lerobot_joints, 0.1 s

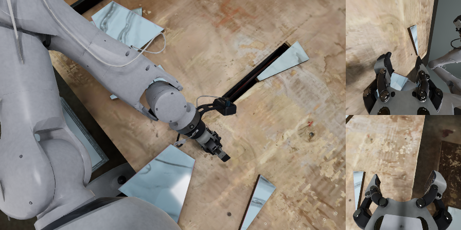R joints -79 -51 111 -126 -38 -5 79, 453 -343 164, 78 21 -59, 28 -96 2, 121. L joints -35 -24 51 -132 -58 8 -8, 327 85 97, 29 -72 -63, -5 -67 74, 59. Camera 180 129 753, 14 18 -97, 82 -57 2
{"right_j1.pos": -79.2, "right_j2.pos": -51.1, "right_j3.pos": 111.2, "right_j4.pos": -126.0, "right_j5.pos": -38.2, "right_j6.pos": -4.7, "right_j7.pos": 78.6, "right_grip.pos": 100, "left_j1.pos": -35.1, "left_j2.pos": -23.6, "left_j3.pos": 51.5, "left_j4.pos": -131.8, "left_j5.pos": -58.2, "left_j6.pos": 7.5, "left_j7.pos": -7.6, "left_grip.pos": 49}

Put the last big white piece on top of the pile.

{"right_j1.pos": -79.2, "right_j2.pos": -51.1, "right_j3.pos": 111.2, "right_j4.pos": -126.0, "right_j5.pos": -38.2, "right_j6.pos": -4.7, "right_j7.pos": 78.6, "right_grip.pos": 100, "left_j1.pos": -24.6, "left_j2.pos": -17.8, "left_j3.pos": 55.0, "left_j4.pos": -127.9, "left_j5.pos": -47.4, "left_j6.pos": -12.8, "left_j7.pos": -0.1, "left_grip.pos": 49}
